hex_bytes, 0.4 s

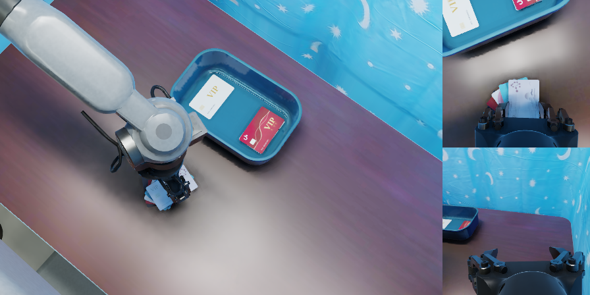R 178 864 20, 33 59 74, 91 0 -41, 89. L -94 1064 276, 0 100 0, 55 0 -84, 53. Camera 1092, 0 95 31, 100 0 0

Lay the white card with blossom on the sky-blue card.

8008008008008008000008027E780480E8088143D2
